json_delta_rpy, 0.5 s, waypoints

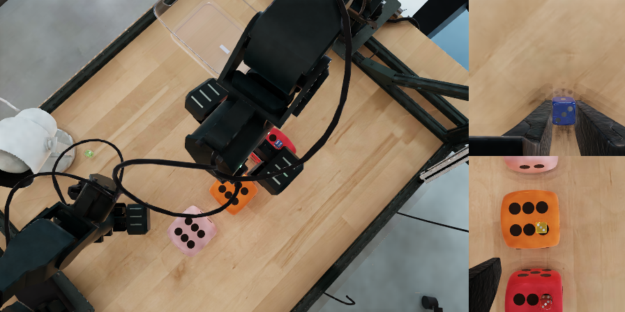R -48 -33 221, -1 31 -95, 100 -1 -1, 79. L 66 228 16, 13 -13 -98, -69 -72 0, 13. Camera -105 21 705, 11 -10 -99, -71 -71 0

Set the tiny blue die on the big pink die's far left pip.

{"right": {"position": {"x": 0.2, "y": -0.1, "z": 0.1}, "rotation": {"roll": 0.1, "pitch": 0.0, "yaw": 0.0}, "grip": 1.00}, "left": {"position": {"x": -3.7, "y": -3.1, "z": 12.6}, "rotation": {"roll": -0.9, "pitch": -0.2, "yaw": -1.3}, "grip": 0.00}}
